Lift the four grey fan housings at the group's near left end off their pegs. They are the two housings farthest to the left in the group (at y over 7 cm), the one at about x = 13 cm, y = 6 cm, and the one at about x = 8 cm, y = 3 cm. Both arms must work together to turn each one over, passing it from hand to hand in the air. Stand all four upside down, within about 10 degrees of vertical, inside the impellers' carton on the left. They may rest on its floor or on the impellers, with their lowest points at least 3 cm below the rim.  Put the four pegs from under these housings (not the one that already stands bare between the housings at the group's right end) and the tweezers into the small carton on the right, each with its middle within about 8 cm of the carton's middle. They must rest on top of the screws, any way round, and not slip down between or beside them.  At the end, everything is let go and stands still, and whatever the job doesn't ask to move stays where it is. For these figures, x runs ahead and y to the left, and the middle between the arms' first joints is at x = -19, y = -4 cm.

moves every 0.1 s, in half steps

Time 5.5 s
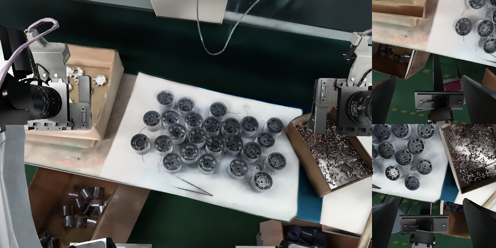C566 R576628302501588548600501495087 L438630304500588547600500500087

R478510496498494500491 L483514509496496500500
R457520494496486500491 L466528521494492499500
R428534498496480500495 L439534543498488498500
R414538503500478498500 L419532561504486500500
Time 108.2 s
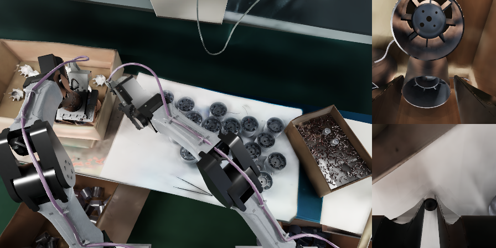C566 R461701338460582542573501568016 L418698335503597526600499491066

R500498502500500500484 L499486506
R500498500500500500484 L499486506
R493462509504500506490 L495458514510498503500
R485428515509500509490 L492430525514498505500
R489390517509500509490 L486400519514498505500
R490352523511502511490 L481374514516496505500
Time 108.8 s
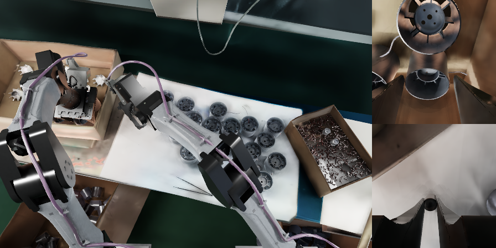C566 R462697338462583540573501568017 L417693336503597525600499491066

R515344511509504507490 L466356505524492504500
R544352494502506502490 L454348498534490503500
R585376487504516504490 L436340499546488502500
R612390497511526511490 L428334502556488501500
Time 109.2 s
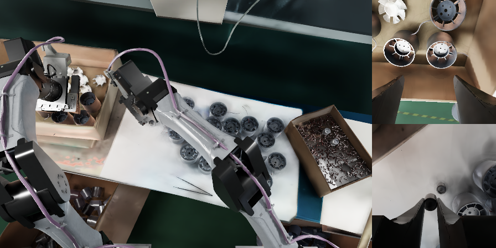C566 R470683333465586538575501566017 L410674335500592539600501497066

R644414492513534511490 L446366506548492498500
R660438489511540507490 L467398511538498497500
R663460482508540505490 L487438511524502496500
R663470480508540503490 L495458508516502499500
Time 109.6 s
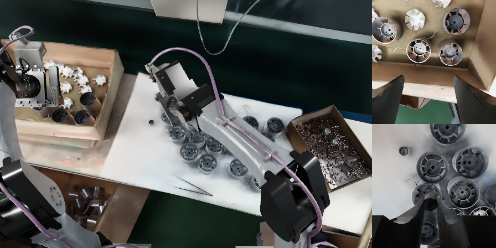C566 R495677330471584546586501552017 L405664335501585552600499500066

R663470480508540503490 L495460506514502501500
R661468481508540503490 L492462505512500503500
R659468483510540503490 L492462503512500503500
R659472481510540503490 L490462503510500503500
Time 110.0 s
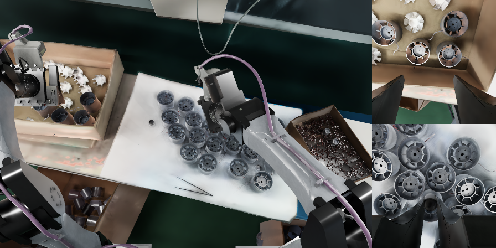C566 R523675325481583552595501533017 L405663336502584554600498500066

R661474479508540503490 L492466501510500503500
R661476477508538501490 L494472502508500503500
R656478475508536501490 L498484500
R654482471506532501490 L498494502
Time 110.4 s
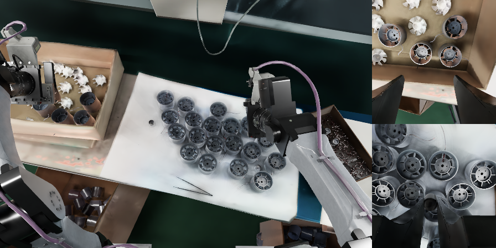C566 R551673321495582557600500508017 L405659336500582557600500500066

R652482471506530501490
R650482469504526502490
R650486469502524500490
R648492472502524500490
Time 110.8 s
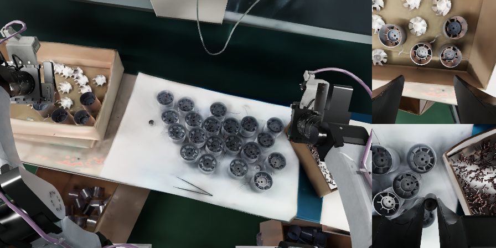C566 R579672317508582557599500486017 L405658336500582557600500500066

R646494468502522502490
R644496466500522502490
R629516461496518504490
R617532462495514506490
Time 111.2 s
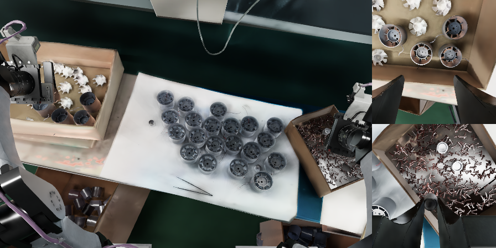C566 R604676308516585551595501469017 L405658336500582557600500500066

R585546481502506504490 L500504500
R558556499508500499490
R523556506508496499490
R502560498 L500504500
